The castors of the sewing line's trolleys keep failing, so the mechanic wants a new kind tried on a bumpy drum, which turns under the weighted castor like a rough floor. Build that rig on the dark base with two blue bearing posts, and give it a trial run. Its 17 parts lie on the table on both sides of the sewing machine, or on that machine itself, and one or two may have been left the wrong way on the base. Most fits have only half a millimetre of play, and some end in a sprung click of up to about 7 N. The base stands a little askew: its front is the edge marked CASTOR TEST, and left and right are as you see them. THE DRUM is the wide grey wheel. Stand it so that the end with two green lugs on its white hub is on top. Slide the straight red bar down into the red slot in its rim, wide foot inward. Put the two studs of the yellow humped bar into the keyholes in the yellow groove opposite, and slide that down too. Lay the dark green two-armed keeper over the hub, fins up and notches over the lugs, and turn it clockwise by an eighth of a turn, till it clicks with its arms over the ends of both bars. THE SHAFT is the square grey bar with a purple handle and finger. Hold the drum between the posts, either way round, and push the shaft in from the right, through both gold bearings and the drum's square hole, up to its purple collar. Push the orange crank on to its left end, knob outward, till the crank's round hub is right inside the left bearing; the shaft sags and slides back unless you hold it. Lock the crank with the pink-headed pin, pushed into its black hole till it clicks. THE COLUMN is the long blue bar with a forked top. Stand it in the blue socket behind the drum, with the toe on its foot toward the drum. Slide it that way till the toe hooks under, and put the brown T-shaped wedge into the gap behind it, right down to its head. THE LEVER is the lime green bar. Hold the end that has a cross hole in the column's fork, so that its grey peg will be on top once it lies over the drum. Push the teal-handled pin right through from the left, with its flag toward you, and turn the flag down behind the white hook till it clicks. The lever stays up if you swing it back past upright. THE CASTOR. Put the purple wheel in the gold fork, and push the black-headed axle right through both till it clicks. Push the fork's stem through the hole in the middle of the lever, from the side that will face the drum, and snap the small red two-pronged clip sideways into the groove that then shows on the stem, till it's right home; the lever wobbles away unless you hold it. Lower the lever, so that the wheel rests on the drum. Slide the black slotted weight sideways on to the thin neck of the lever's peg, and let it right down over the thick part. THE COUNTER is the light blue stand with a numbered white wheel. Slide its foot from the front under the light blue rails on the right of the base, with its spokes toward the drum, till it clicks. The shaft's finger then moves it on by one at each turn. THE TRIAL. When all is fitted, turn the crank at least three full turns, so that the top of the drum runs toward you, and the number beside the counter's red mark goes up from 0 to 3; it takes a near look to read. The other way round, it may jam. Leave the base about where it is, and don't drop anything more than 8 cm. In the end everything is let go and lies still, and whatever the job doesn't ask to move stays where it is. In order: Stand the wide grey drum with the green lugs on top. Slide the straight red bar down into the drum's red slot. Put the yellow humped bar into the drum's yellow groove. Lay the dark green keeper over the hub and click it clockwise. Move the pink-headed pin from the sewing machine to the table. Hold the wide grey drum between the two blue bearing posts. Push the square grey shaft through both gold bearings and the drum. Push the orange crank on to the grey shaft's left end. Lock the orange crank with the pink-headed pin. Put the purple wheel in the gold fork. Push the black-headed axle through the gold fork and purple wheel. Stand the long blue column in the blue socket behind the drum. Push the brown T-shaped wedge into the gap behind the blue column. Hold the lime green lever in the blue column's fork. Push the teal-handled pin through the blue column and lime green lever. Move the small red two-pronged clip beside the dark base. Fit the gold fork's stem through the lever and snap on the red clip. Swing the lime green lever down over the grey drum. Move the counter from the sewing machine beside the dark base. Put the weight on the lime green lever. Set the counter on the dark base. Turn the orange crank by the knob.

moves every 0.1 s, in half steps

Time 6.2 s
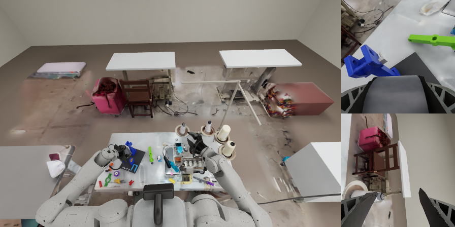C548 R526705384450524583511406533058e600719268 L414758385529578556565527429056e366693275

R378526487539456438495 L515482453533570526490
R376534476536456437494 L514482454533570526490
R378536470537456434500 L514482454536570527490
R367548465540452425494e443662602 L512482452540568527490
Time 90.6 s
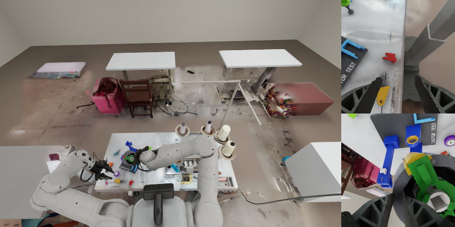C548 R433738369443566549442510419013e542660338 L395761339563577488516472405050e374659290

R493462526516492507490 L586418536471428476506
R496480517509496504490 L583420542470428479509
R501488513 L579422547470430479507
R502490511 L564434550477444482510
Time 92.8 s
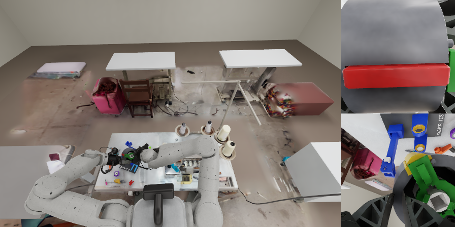C548 R432734372441562551444513418013e543658338 L427746358577561518560438450056e376653287

L502500499500500500488
L502500499500500500488
L502500499500500500488
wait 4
R500500500500500500514
R500500500500500500511
R500500500500500500509
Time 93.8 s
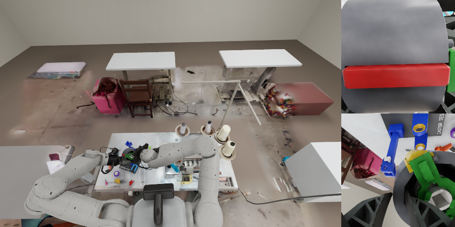C548 R432734372440562551444513418023e544658338 L427746357578560518560438450056e376653286

hold
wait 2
R509494492 L498500504508504502490
R517486485 L496502505514506503490
R526458477 L495502510529514508490
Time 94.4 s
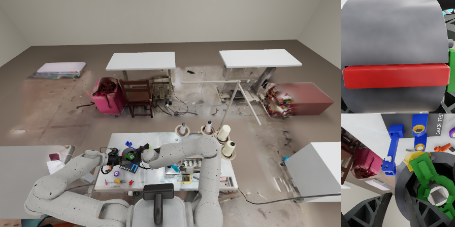C548 R435731370441562551444513418023e546656336 L426746358577561520559444442056e376653286

R530436472 L492504514540520515490
R517412482 L491504520554526523490
R505404492e531476478 L489504524565532528490
R497424499e520490487 L487502525570534532490
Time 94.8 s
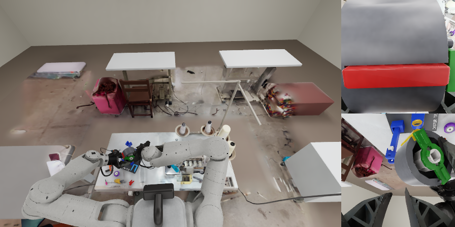C548 R438717367441563550444513418023e552651332 L424748362571564529553478418056e375654283

R498450504 L487502525571534531490
R500480500 L487502525570536532490
R500490500 L487504525569536535490
L488504526568536537490
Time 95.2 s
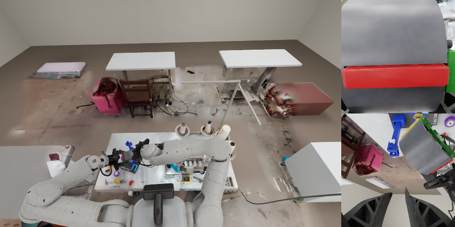C548 R437711367440562551444513418023e554650331 L420749368563562546522542412056e374655280

L490504525567534539490
L490504525566534541490
L492502524563534543490
L490502525560532547490
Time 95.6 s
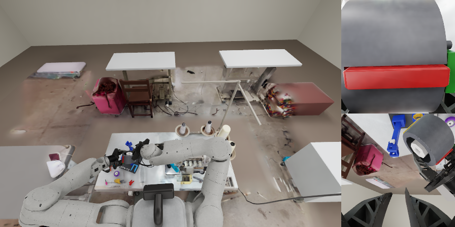C548 R437711367440562551444513418023e554650331 L416751373556558559481578440056e372659277

L489500528559530553490
L490502525554530556490e503496508
L492502524553530559490e507488519
L492508521549530564490
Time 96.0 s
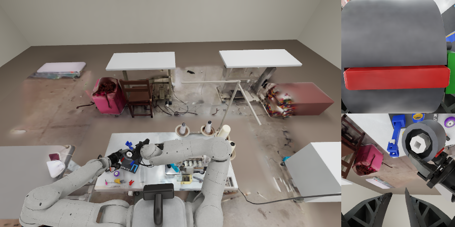C548 R437711367440562551444513418023e554650331 L413752379545554571437576482056e372659278

L494508520546528563490
L492508521546528563490
L491510520546528566490
L492512517542526563490e523486559
